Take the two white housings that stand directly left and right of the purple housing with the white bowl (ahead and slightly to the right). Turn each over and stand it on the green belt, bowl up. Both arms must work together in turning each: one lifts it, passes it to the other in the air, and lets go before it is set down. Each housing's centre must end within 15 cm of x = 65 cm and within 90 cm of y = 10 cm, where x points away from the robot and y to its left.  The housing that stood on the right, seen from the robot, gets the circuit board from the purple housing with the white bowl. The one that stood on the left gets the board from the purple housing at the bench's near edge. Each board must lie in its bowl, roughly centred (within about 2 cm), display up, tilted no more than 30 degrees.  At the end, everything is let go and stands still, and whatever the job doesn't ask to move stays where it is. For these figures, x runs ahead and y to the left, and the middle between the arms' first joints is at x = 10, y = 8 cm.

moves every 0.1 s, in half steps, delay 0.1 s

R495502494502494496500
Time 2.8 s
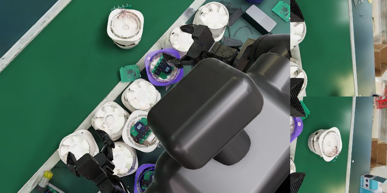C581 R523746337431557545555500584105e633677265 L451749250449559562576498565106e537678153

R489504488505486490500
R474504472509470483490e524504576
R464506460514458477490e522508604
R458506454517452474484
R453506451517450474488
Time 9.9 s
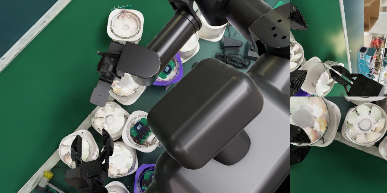C581 R471751306483598505407482532006e551684340 L461742256490543590595478521081e516675141

R507426513474504519495 L515486513516532494487
R508454517459508529495 L515486513516532494491
R525482521454512526495 L518484514517532495487
R520486519455512528495 L518484514517530495491
R520492522456512526495 L518484516516530494487
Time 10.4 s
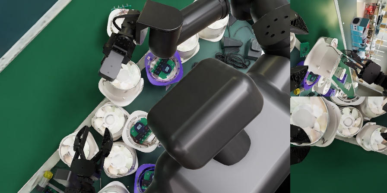C581 R472736307463590476413475542006e573685345 L466738260520528594595471488064e503680143

R520498525458512525495 L519484518516532494491
R521504529458512525495 L522484521519532494487
R524508529458512525495 L523484522519532494491
R524510529458512522495 L527484527516530494488
R524512527458510522495 L530484532516530494491
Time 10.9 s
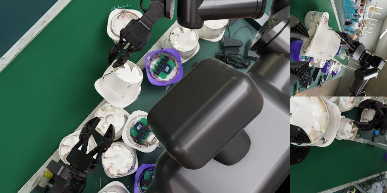C581 R476733311440561448423474559006e599686338 L473734264549512587585470456047e492688150

R522510526458510525495 L535484538516528494490
R522510524457510524495 L536486543514522495493
R522510521457510524495 L536490543509514498494
R517508522457510524495 L535494541504508499500
R513510518462508521495 L528496534
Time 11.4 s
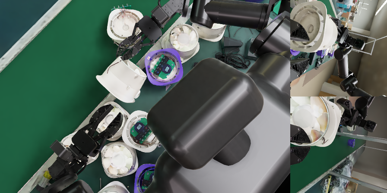C581 R481732315426521436433483572006e603692329 L482731274565501576573472438035e487696161

R511508515470508517495 L524496527
R505504512478506512495 L516498518
R504504510487504507495 L511498512
R500502506494502503495 L504498507
L503498503
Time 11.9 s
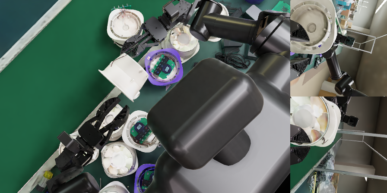C581 R483733318422498437438491578006e597699321 L487731279566500576573472437034e488698163

hold
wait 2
L504500504501498501500
L508504509
L510504505501498501500
L508504506503498503500
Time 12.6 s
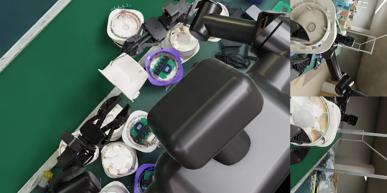C581 R483733318422498437438491578006e597699321 L488731280565501576574473438034e489698164

L510504507503498503500
L508504506
L508504506501498501500
L508504509503498503500
L508504506
